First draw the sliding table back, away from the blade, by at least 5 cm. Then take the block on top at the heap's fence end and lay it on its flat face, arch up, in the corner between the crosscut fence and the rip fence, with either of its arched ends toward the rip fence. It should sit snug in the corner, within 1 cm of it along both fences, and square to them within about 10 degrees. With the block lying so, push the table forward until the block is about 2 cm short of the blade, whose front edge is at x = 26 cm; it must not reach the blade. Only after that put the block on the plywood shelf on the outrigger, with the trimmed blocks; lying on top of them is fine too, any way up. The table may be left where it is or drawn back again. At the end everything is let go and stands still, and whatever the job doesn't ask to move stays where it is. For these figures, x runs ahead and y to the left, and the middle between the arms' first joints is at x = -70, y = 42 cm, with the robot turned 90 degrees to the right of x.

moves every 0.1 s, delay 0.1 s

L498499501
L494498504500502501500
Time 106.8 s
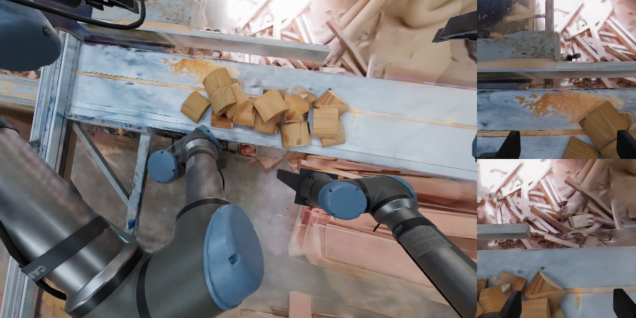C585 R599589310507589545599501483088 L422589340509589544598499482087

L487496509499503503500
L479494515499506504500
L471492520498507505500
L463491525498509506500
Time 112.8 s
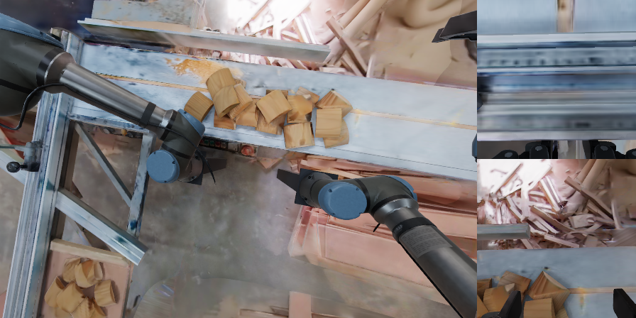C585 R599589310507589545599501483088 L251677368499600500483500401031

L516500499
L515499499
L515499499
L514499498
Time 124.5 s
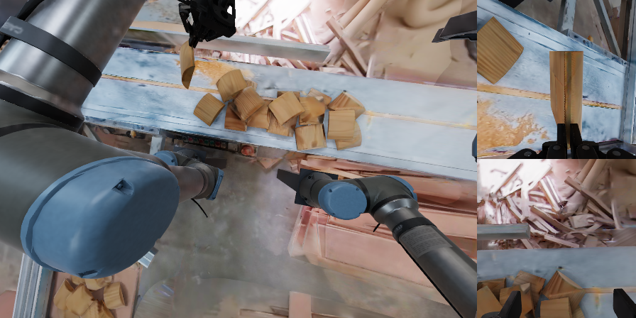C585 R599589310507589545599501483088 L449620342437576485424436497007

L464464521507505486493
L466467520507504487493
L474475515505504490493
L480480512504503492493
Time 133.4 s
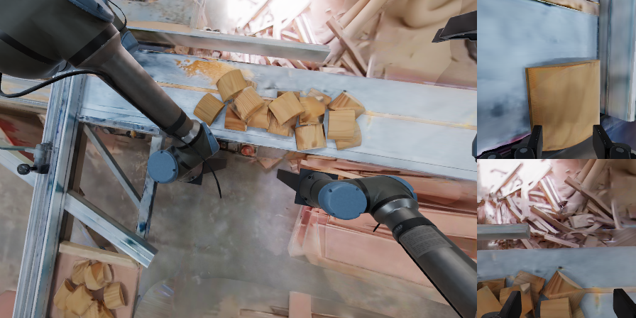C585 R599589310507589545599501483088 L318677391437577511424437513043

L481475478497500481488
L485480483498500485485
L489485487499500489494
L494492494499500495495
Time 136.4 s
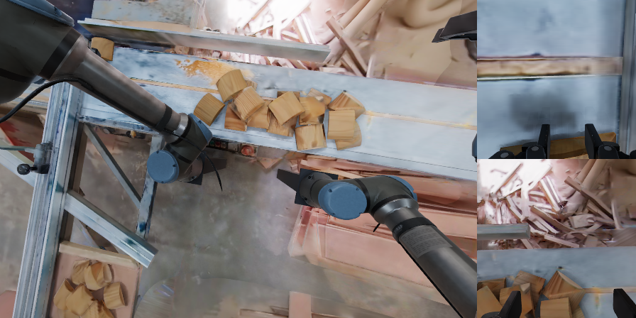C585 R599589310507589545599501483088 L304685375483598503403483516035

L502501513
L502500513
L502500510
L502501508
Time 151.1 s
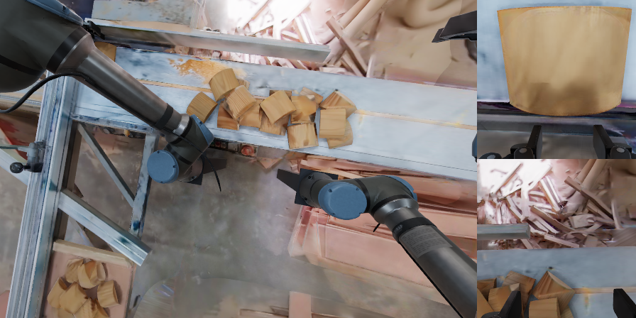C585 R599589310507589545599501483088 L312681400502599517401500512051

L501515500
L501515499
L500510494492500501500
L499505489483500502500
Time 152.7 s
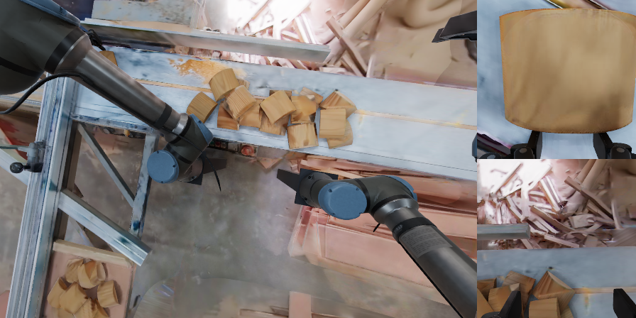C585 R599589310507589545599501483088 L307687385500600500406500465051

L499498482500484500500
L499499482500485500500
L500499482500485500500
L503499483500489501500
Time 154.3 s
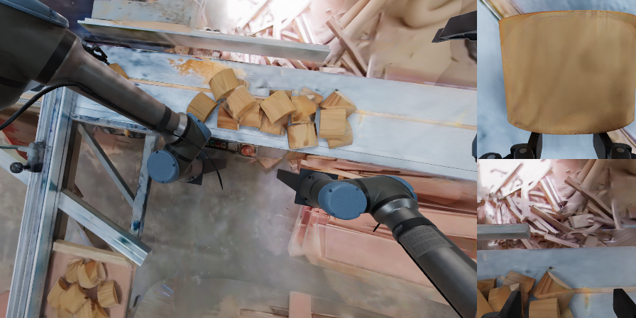C585 R599589310507589545599501483088 L316687365500600500423500436051

L510499486
L510499486
L510499486
L510499486
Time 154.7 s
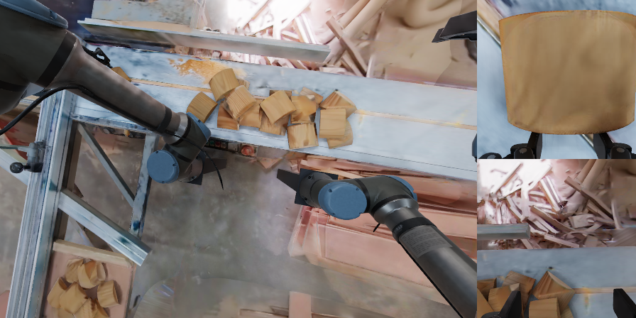C585 R599589310507589545599501483088 L320687360500600500423500436051

L510498487
L511499487
L511499487
L511499486
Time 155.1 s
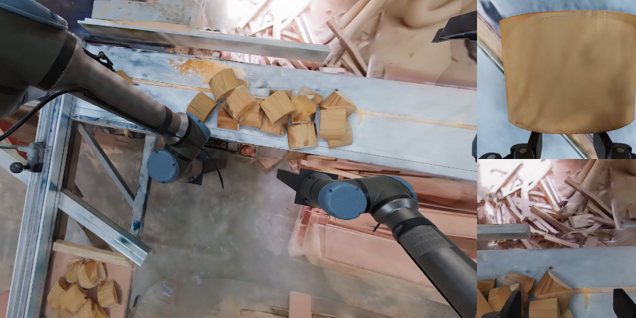C585 R599589310507589545599501483088 L324687355500600500423500436051

L510499486
L510499486
L510499487
L511499486
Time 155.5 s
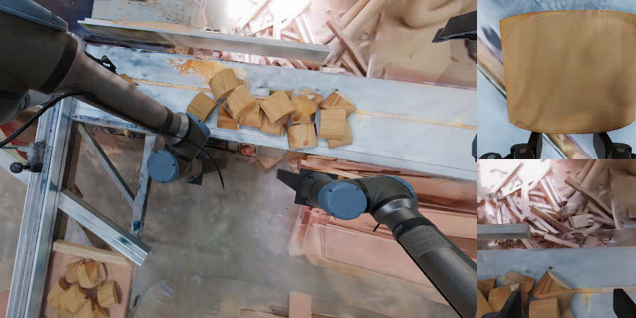C585 R599589310507589545599501483088 L327687351500600500423500436051

L511499486
L510499486
L510499487
L510499487
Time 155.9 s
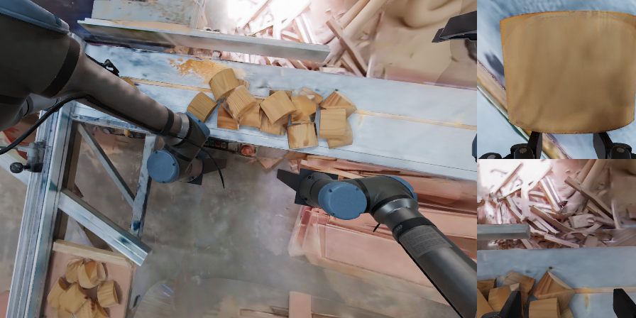C585 R599589310507589545599501483088 L331687346500600500423500436051

L511500486
L511499486
L511500486
L511499488500502500500
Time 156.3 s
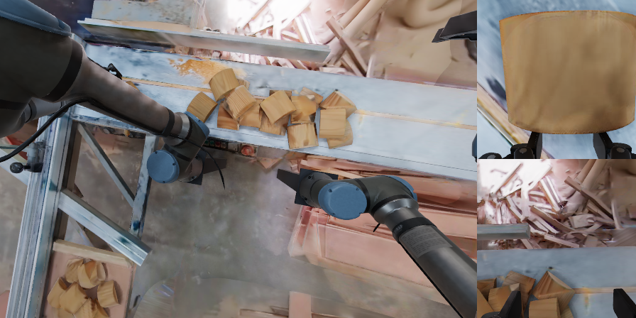C585 R599589310507589545599501483088 L335687342500600500423500436051

L512500488500505500500
L513499489500507500500
L513499489501508500500
L513499489501508500500
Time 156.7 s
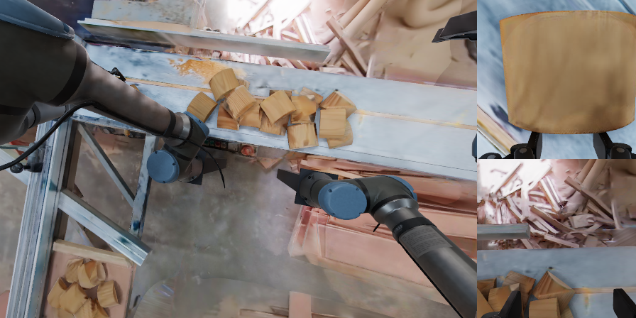C585 R599589310507589545599501483088 L339687338500600500419500441051

L513500489500507500500
L513500490500510500500
L513499490500513500500
L514499490500516500500
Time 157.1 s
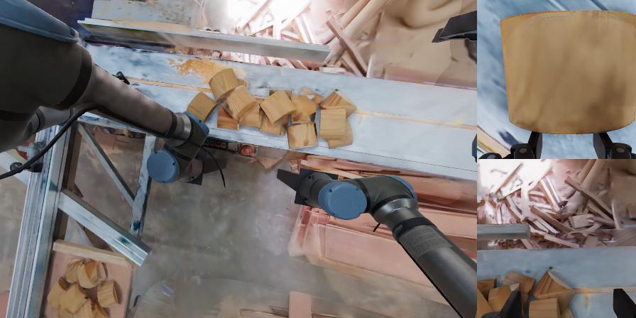C585 R599589310507589545599501483088 L344687334500600500413500450051

L513499489500515500500
L513500489500515500500
L512500488500515500500
L512500488500515500500
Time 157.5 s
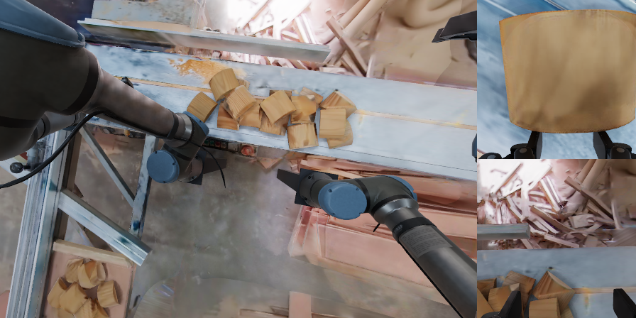C585 R599589310507589545599501483088 L348687331500600500405500468051

L511499486500515500500
L510499486500515500500
L509500486500515500500
L509500486500515500500
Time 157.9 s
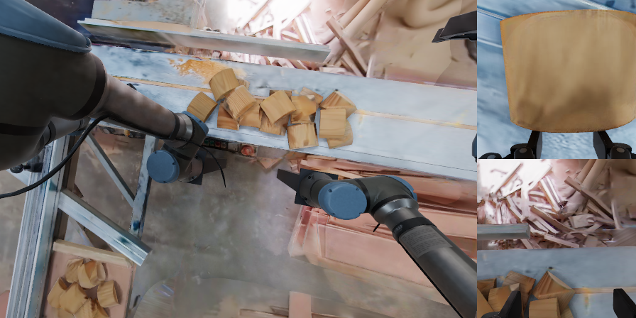C585 R599589310507589545599501483088 L352686326500600500401500487051

L509500485500515500500
L508499484500515500500
L507500484500515500500
L507500484500515500500
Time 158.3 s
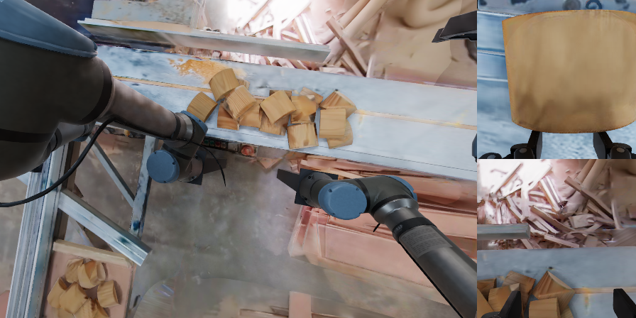C585 R599589310507589545599501483088 L355686321500600500400500506051

L504500483500510500500
L500500483500504500500
L497500482
L498500483
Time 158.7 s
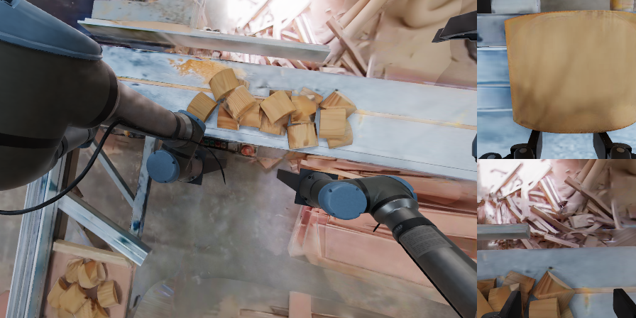C585 R599589310507589545599501483088 L356686315500600500401500517051

L498500483
L498500483
L498500484
L499500489
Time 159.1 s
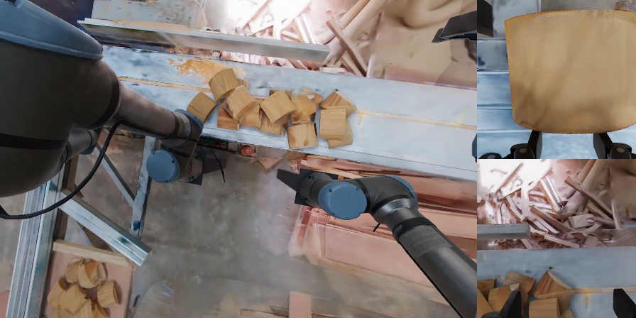C585 R599589310507589545599501483088 L355686310500600500401500516051

L500500495
L501487499
L500473500
L496463490503494496500
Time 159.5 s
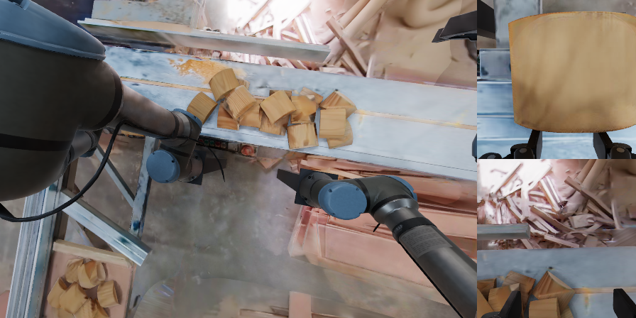C585 R599589310507589545599501483088 L355684308501600500401501516051

L492464479506489492500
L489466470509484489505
L488467470509484489505
L489468470509484488508
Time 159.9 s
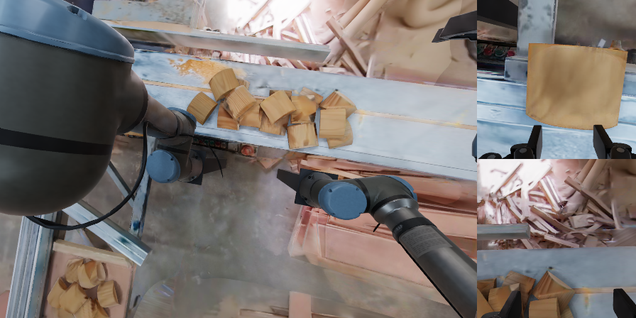C585 R599589310507589545599501483088 L352672301510599508401510503053

L488468470508484488500
L489470471508485489505
L489471472507485489500
L492478478506488492500
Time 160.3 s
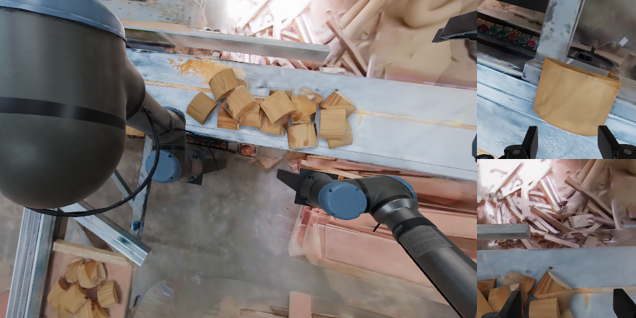C585 R599589310507589545599501483088 L348661290521595521404525486059

L494483484505491494500
L498492493503496497500
L498495497
hold
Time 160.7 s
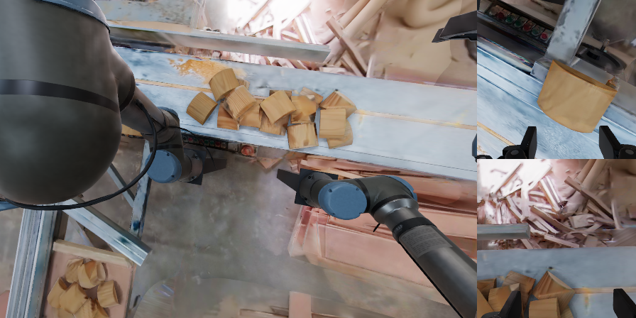C585 R599589310507589545599501483088 L346655285526592529408532478060

hold
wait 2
L501507498501496497500
L502524495506486490500
L505545491512472480500
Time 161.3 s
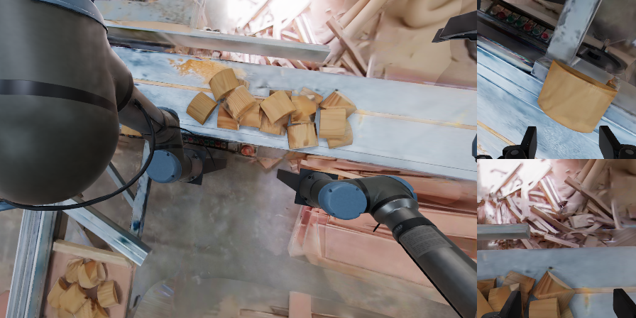C585 R599589310507589545599501483088 L346656284527591530410535476060

L508558490519460471500
L510558493523452466500
L508549497525449465500
L504535501524452468500
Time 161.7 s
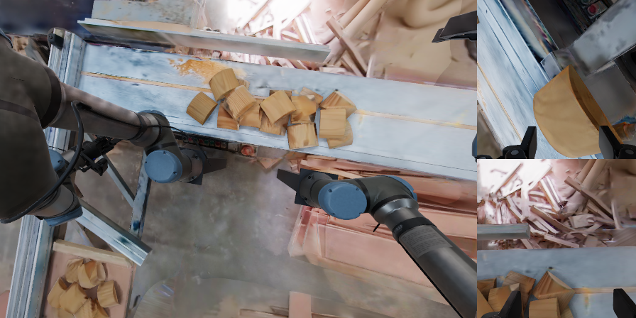C585 R599589310507589545599501483088 L349675281532569565447570452060

L499521502521460474500
L498511502515474483500
L498504501507488492500
L500501501502497498500
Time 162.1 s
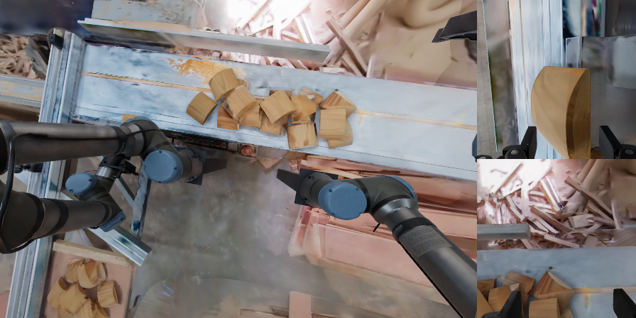C585 R599589310507589545599501483088 L349683282513543589493590457060

hold
hold
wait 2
L501502505
L502504510
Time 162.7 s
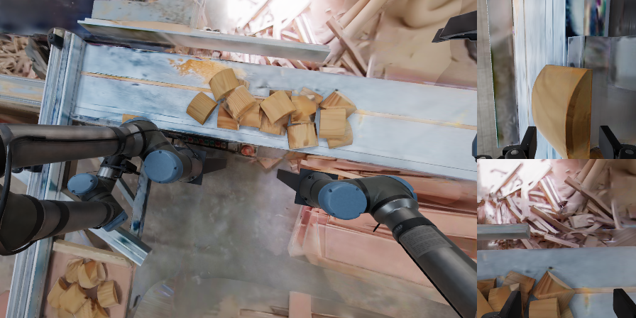C585 R599589310507589545599501483088 L349683282512542590494591458060

L503505513
L503506513
L502506513
L502506513
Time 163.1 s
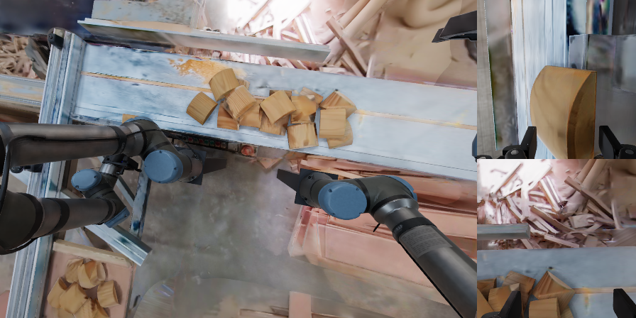C585 R599589310507589545599501483088 L350685286512542590494591458060

L502506513
L503506513
L502500510
L501494506
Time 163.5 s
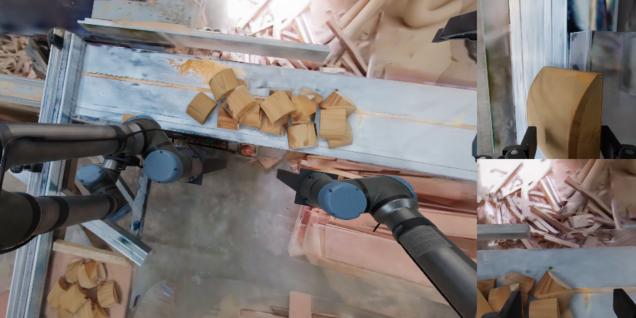C585 R599589310507589545599501483088 L350687291512542590494591458060

L501487503
L500484502
L500481503
L500480504
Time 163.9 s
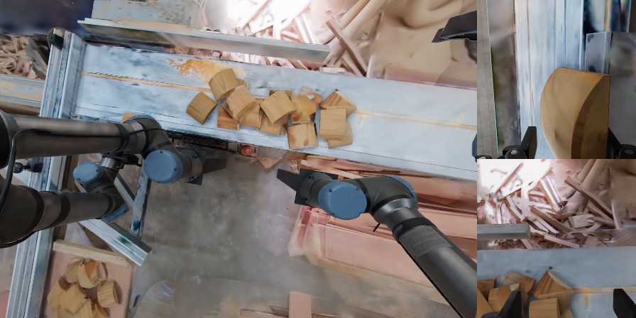C585 R599589310507589545599501483088 L351682292512542590494591458060

L500487501500499500479
L499495496500499500479
L499501495500500500460
L500501497500501500460
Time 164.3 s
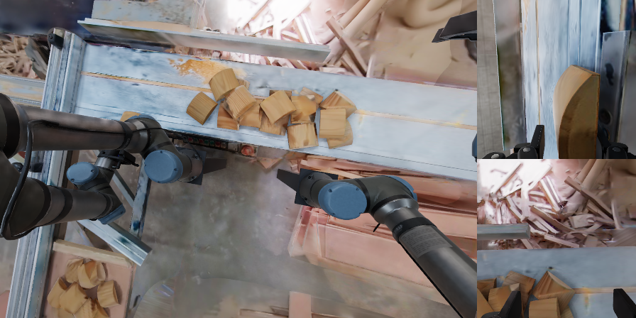C585 R599589310507589545599501483088 L351678292511542590495591458043

L500500499500500500460
L500500500500500500468
L500500500500500500468
L500500500500500500468
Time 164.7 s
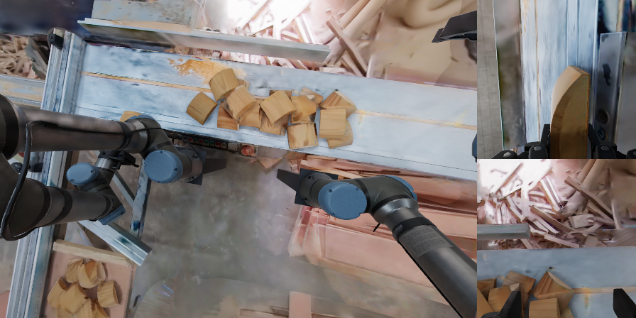C585 R599589310507589545599501483088 L351679291512542590494591458032

hold
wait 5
L500488498
L499477496
L497460489
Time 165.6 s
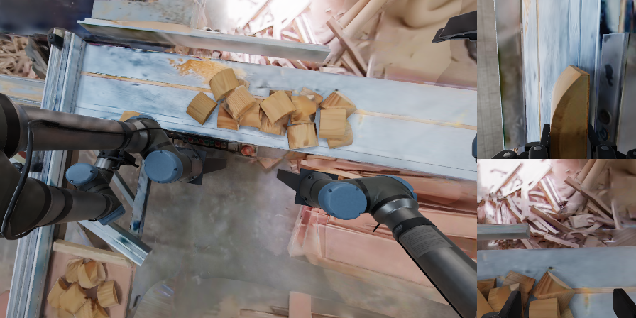C585 R599589310507589545599501483088 L351676291512542590495591458032

L495453484
L494446478
L493446476
L493449476
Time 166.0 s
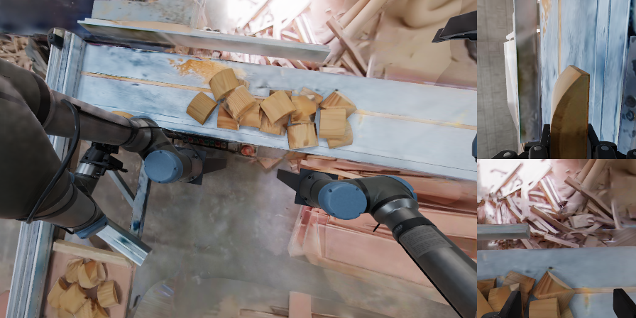C585 R599589310507589545599501483088 L349659285512542590495591458032

L493452477
L495463483
L496472486
L498487493
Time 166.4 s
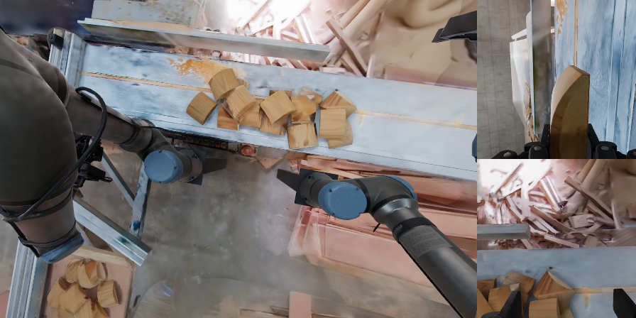C585 R599589310507589545599501483088 L347644278512542590495591458032

L499494496
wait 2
L497501494499500501490
L488505475495501503490
L474512446488502507490
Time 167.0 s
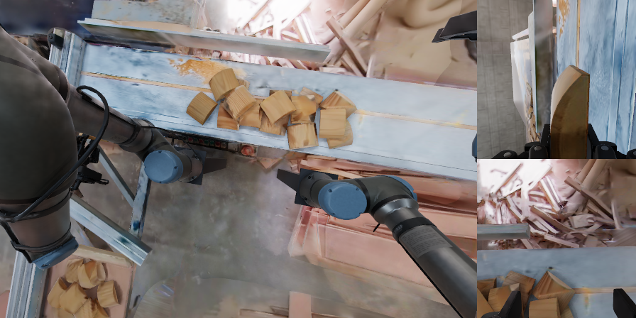C585 R599589310507589545599501483088 L346642276511543590494590457032

L462518414481502511490
L455523385476502513490
L453524358471502513490
L469516401480501508490
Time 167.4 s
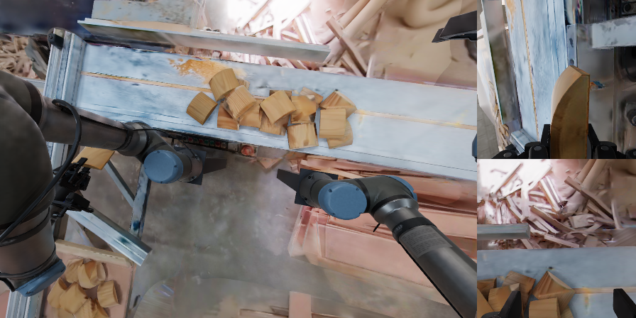C585 R599589310507589545599501483088 L333648243506564576481576437032

L473515388477500507490
L476515364473500506490
L478512376476500506490
L487508374476499504490
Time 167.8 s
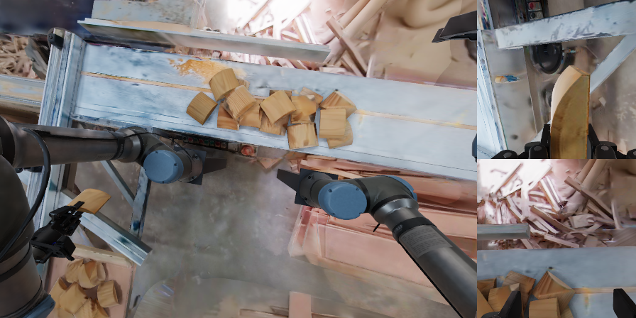C585 R599589310507589545599501483088 L323654197500586552475550417032

L494504360473497503490
L496502373476497502490
L505499384478497500490
L511496384478496499490
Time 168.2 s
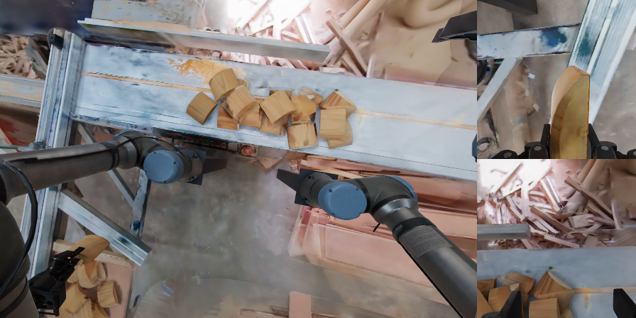C585 R599589310507589545599501483088 L321655154496597525476523406032

L510495396480496500490
L513494418485496499490
L514494434487497499490
L515493432487497499490
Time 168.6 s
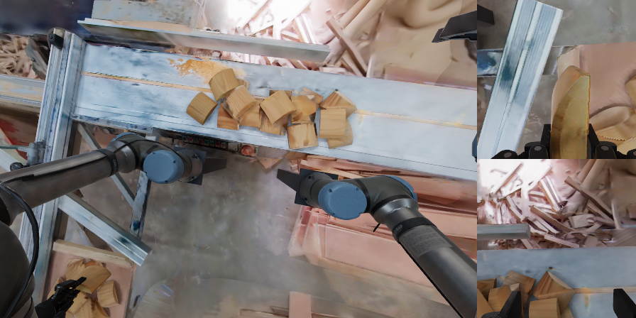C585 R599589310507589545599501483088 L325653119496600502481501402032

L507498471494499499490
L501499492
hold
hold
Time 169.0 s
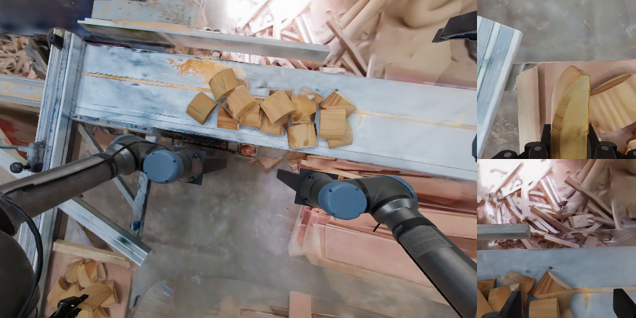C585 R599589310507589545599501483088 L328652107497600494482493402032

hold
L499515498
L497548498
L496578500
L497574504
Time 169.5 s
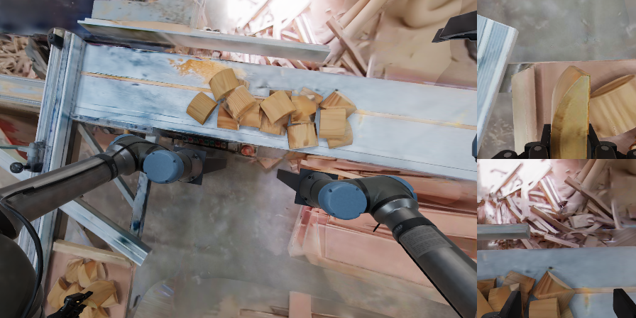C585 R599589310507589545599501483088 L327662107497600493482493402032

L499541503
L500512502
hold
hold
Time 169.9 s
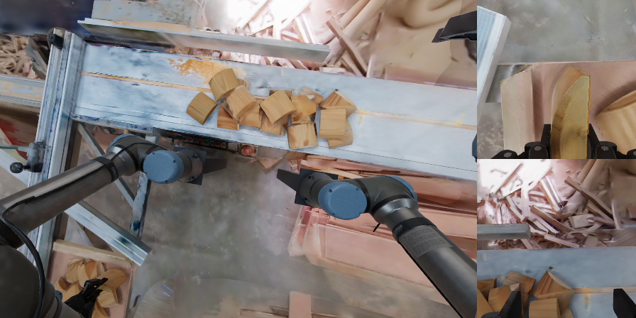C585 R599589310507589545599501483088 L326676107497600493482493402032

hold
L500502500
L500503500
L500504500
L500503500
L501503501
L501503501
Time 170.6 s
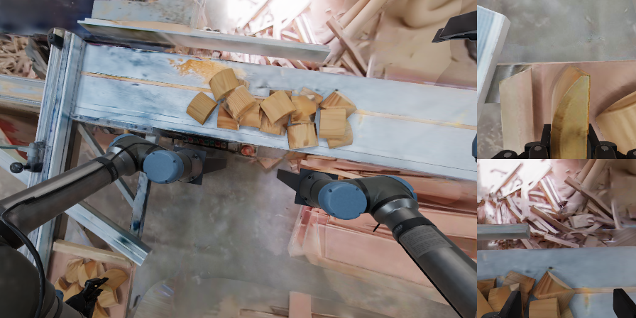C585 R599589310507589545599501483088 L326677107497600493482493402032

L500503500
L500503500
L500503500
L500502500
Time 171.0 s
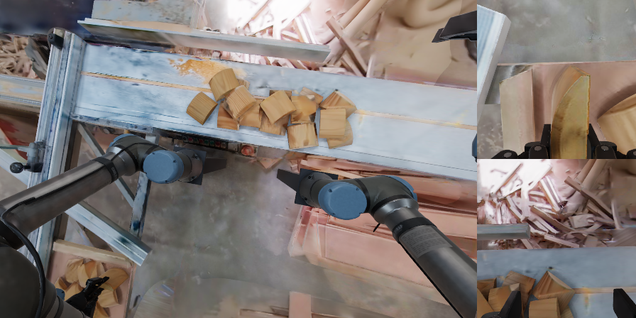C585 R599589310507589545599501483088 L326678108497600494482493402032

L500503500
L500504500
L500500500
hold
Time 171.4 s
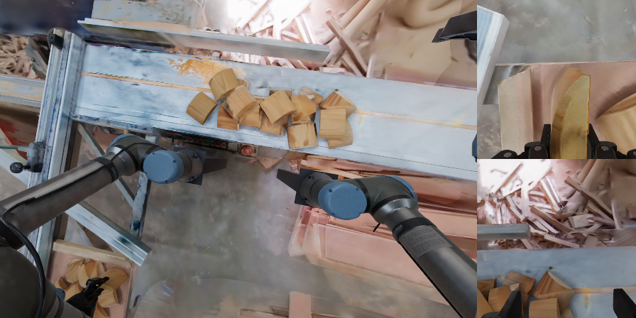C585 R599589310507589545599501483088 L326678107497600493482493402032

hold
hold
hold
L500500500500500500514
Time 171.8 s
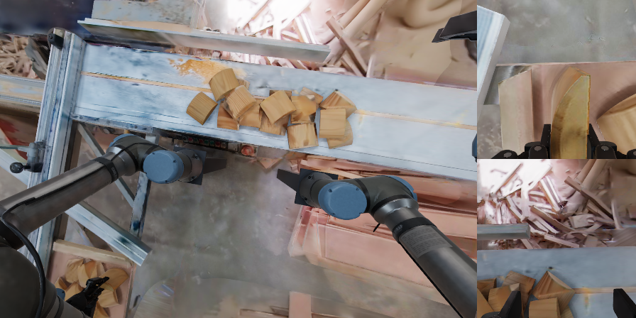C585 R599589310507589545599501483088 L326678107497600493482493402032

L500500500500500501514
L500498499500500501530
L500496499500500501526
L500484499500500500516
